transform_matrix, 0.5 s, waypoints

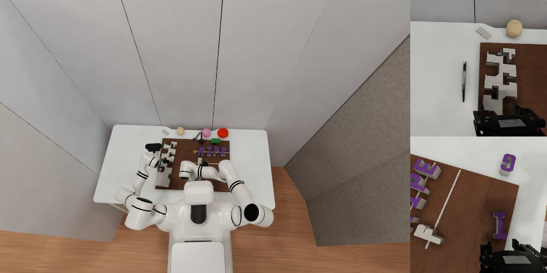R 252 -14 87, 8 -27 -96, -95 -30 0, 47. L 386 267 107, 35 2 -94, 7 -100 0, 61. Camera -140 -18 1452, 48 0 -88, 3 -100 1
right matrix: 0.287 -0.954 0.083 0.252 -0.917 -0.299 -0.266 -0.014 0.279 0.000 -0.960 0.087; gripper: 0.047
left matrix: 0.934 0.069 0.351 0.386 0.065 -0.998 0.022 0.267 0.351 0.002 -0.936 0.107; gripper: 0.061

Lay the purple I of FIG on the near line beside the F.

right matrix: 0.234 -0.971 0.059 0.244 -0.932 -0.241 -0.270 -0.017 0.276 0.008 -0.961 0.087
left matrix: 0.934 0.068 0.350 0.386 0.064 -0.998 0.023 0.267 0.351 0.001 -0.936 0.107; gripper: 0.062
